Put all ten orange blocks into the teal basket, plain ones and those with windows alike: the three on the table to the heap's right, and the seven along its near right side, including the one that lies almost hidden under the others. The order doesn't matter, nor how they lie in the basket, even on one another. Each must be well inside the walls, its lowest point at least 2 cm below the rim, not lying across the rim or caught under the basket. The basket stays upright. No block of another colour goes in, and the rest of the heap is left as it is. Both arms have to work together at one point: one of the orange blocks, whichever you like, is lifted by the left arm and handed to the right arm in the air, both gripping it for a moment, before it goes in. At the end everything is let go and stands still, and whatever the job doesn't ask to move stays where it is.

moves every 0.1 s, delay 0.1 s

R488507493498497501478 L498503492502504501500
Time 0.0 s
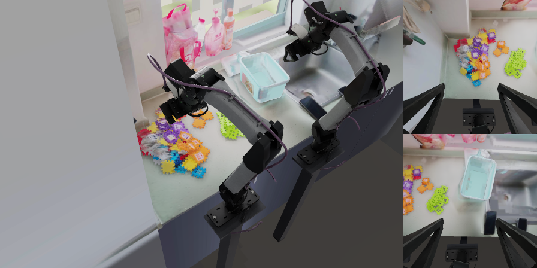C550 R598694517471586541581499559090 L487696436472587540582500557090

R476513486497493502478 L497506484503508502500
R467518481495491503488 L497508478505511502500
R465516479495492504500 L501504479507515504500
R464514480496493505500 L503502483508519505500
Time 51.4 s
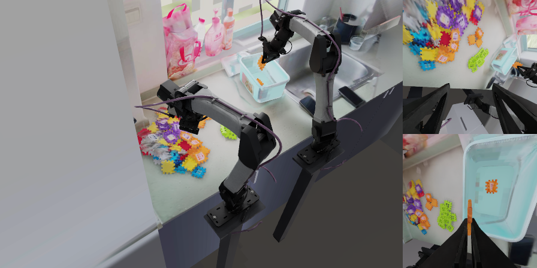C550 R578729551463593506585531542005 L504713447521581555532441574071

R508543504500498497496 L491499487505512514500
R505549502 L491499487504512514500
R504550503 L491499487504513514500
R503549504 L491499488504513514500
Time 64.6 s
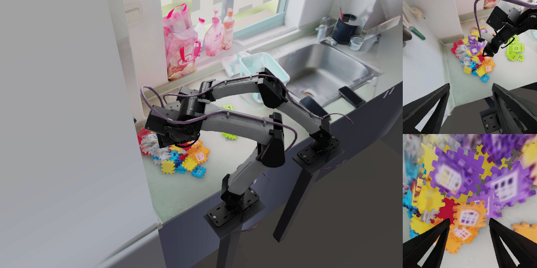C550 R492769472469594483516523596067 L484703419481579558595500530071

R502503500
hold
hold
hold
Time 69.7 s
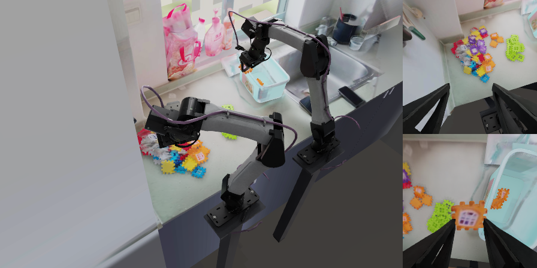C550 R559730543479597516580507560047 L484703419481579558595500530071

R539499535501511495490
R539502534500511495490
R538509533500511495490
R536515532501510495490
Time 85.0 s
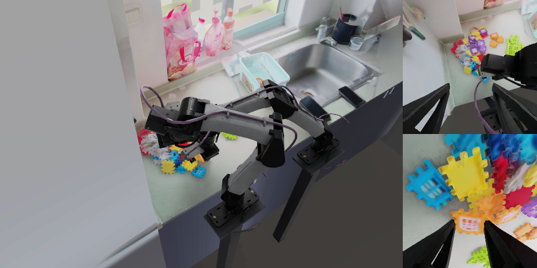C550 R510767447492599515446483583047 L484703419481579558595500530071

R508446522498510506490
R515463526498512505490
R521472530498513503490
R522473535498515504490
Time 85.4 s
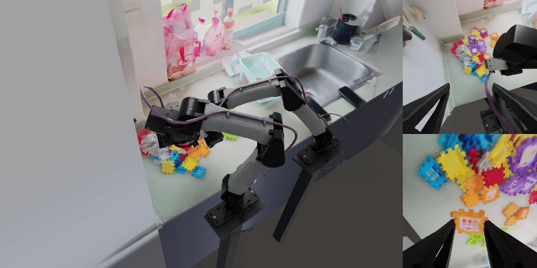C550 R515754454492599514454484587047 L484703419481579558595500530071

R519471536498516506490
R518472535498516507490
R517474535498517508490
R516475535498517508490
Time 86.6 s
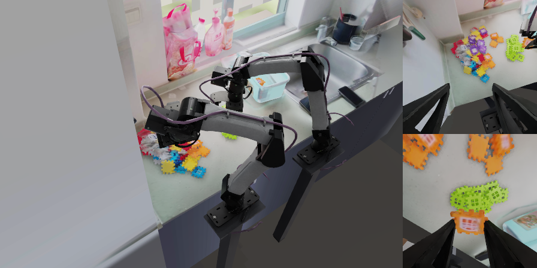C550 R540744488496599512503489599047 L484703419481579558595500530071

R518479533500518506490
R517480529500517506490
R518479530500518506490
R519479530500518506490
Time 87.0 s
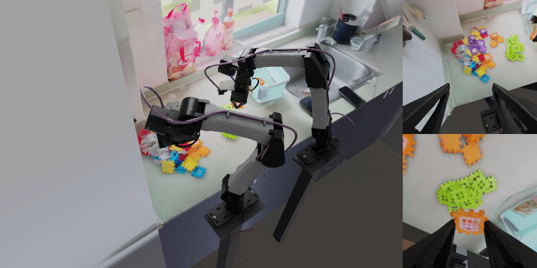C550 R546741498496599511521490597047 L484703419481579558595500530071

R517480527500516505490
R519480530500517505490
R519479531501518505490
R515477529501517506490
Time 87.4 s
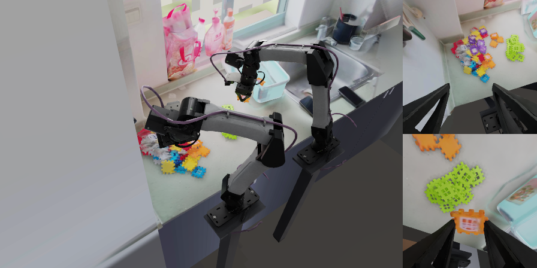C550 R554740507498600510537492593047 L484703419481579558595500530071

R515474533502518507490
R515473535503518507490
R513475532503516507490
R516476533503517506490
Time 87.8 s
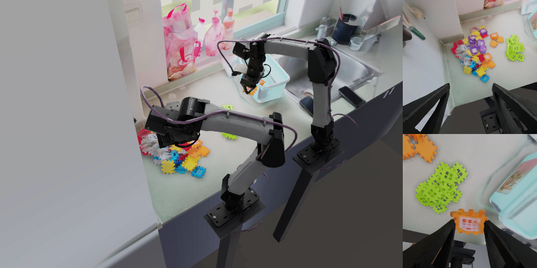C550 R561737516498600509553493585047 L484703419481579558595500530071

R517478534502518506490
R515479533502517505490
R517483536502517504490
R518488536501517504490
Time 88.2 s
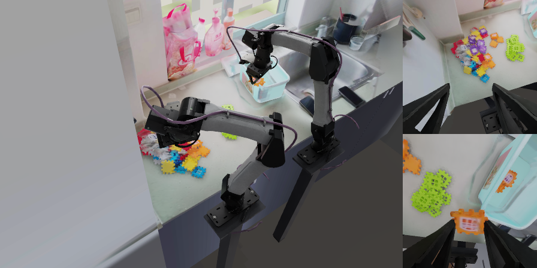C550 R568733526496599511567495574047 L484703419481579558595500530071

R519491534500516503490
R521491536500517503490
R521490538501517504490
R520491538501517504490
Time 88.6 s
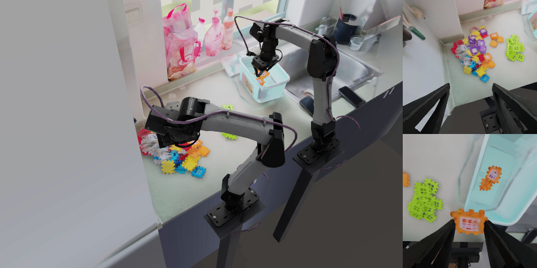C550 R575732536497599510578496562047 L484703419481579558595500530071

R521500537501516503490
R520509535501515503490
R518515533501514503490
R511524528503511503490
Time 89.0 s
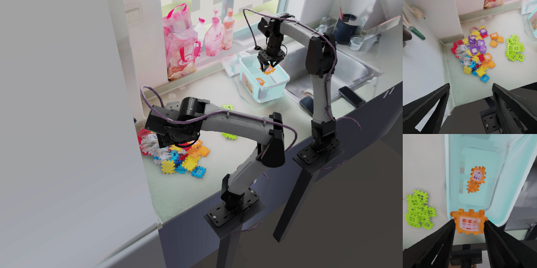C550 R583734546497600508587498549047 L484703419481579558595500530071

R504530524504508503490
R500536518505506503490
R497540517505504503490
R496541518506503504490
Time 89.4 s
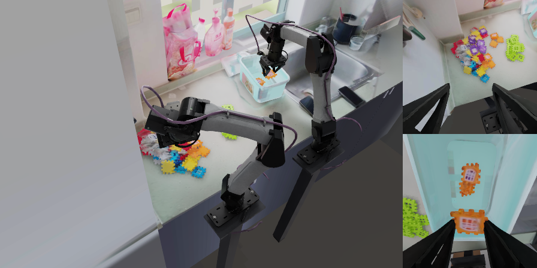C550 R587745549498600507590499543047 L484703419481579558595500530071

R495538519506503504490
R495526519507503504490
R494520519507502503490
R495516518507502503490
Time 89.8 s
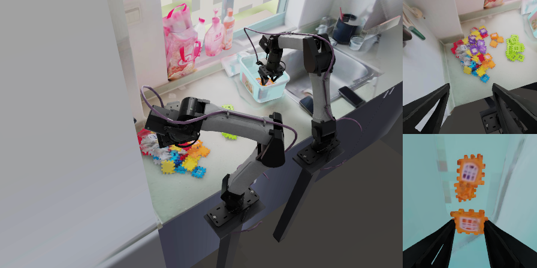C550 R587758549498600506591499542047 L484703419481579558595500530071

R496517516506502503490
R497517514504502502490
R497513514504502502490
R497510514504502502490
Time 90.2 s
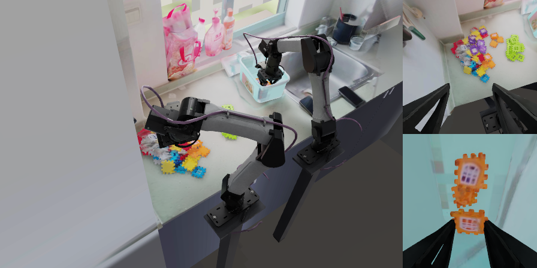C550 R587763550497600508591499542047 L484703419481579558595500530071

R497508512504502502490
R498508512504502502490
R498509511503502502490
R498509511503502502490
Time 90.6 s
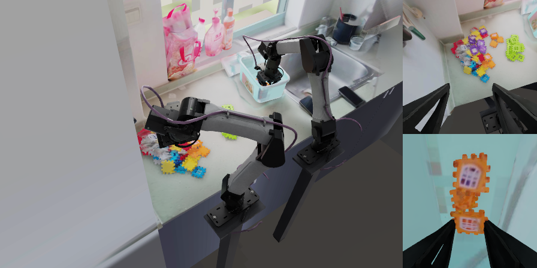C550 R586766550496600509591499542047 L484703419481579558595500530071

R498506510503502501490
R498503510503502501490
R498500510503502501490
R498500510503502501490
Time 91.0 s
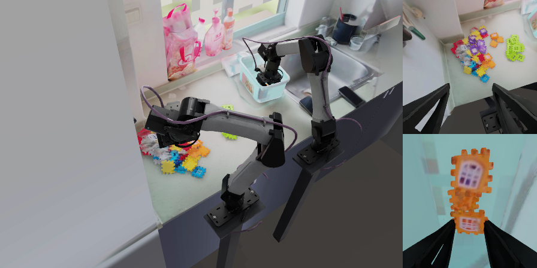C550 R586768550496600509591500542047 L484703419481579558595500530071

R499500510503502501490
R499500510503502501490
R499499509502502501490
R499498507
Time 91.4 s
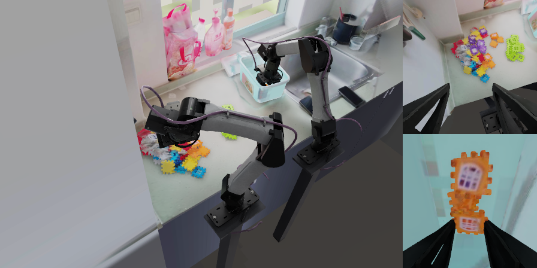C550 R586769551496599510591500542047 L484703419481579558595500530071

R499497507
R499496506
R499496504
R500498501
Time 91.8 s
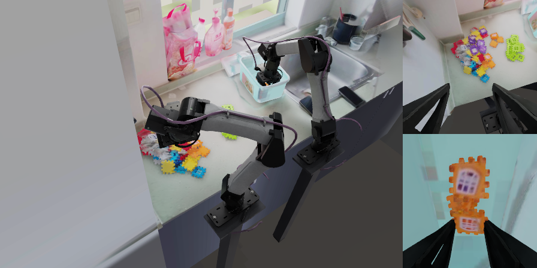C550 R586768552496599511591500540047 L484703419481579558595500530071

hold
hold
R500500500500500500521
R500499500500500500521
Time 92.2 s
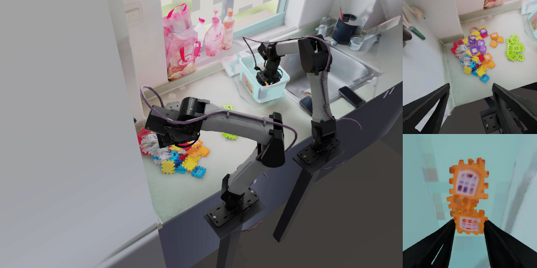C550 R586768553495599511592500540047 L484703419481579558595500530071

R500499500500500500519
hold
hold
hold
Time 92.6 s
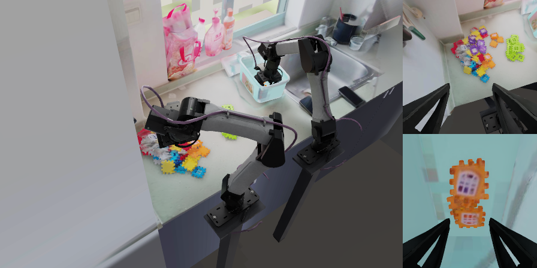C550 R586768553495599511592500540067 L484703419481579558595500530072

R500478500
R500456500
R499436500
R500424496
R496422484499496500500
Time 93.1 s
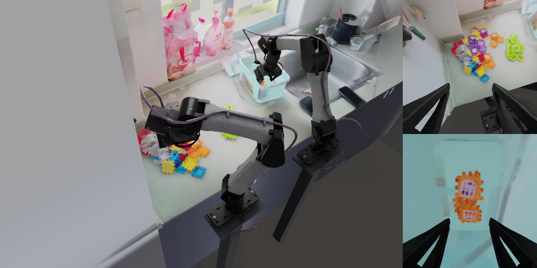C550 R584758556495599513592500540067 L484703419481579558595500530072

R491427473498492499500
R483448460496487499500
R474465454496481498500
R476480457496481499500
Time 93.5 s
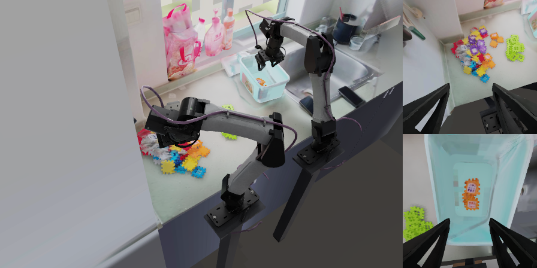C550 R581738553493599515589500545067 L484703419481579558595500530072

R474487460497480500500
R474491461498479500500
R480493467498482500500
R475494464499479501500
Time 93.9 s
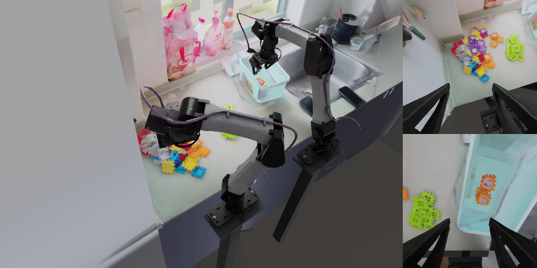C550 R573735543492599511580500560067 L484703419481579558595500530072

R474494463499478502500
R481494470500482502500
R476494469501480503500
R474496468501478503500
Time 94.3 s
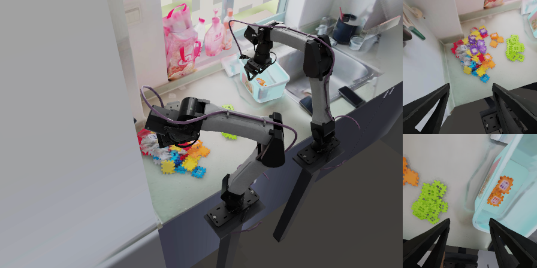C550 R566736534491599507568501573067 L484703419481579558595500530072

R470498464501475503500
R465499461501472503500
R466500462501472504500
R468501464501472504500
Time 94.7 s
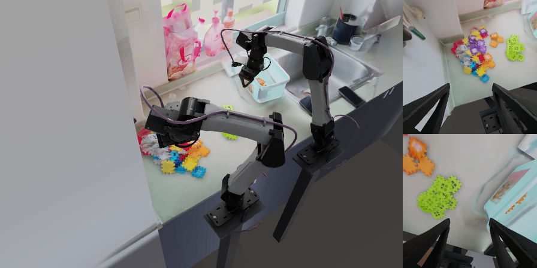C550 R557737525489599505550502587067 L484703419481579558595500530072

R469503464500472504500
R469505464500472504500
R469509463500472504500
R469512462500472504500
